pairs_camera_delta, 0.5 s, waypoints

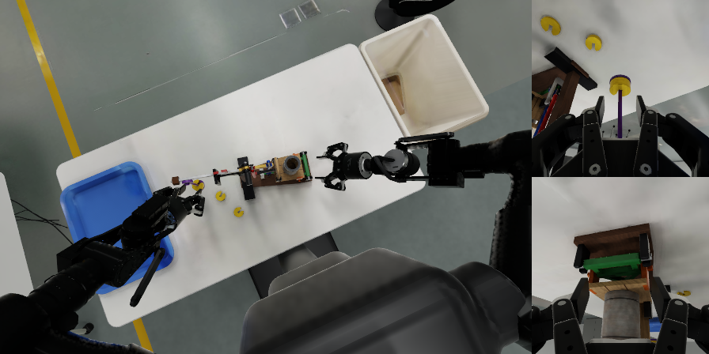R 170 -29 845, -60 2 80, -9 99 -9, 62. L -215 40 765, 16 -37 92, -95 -30 4, 45. Camera 926, 0 -12 -99

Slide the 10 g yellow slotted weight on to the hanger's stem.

R: position x=+0 y=+0 z=+0 grip=+1 | L: position x=+6 y=+25 z=-2 rotation rx=+0.2 ry=+0.1 rz=+0.6 grip=+7
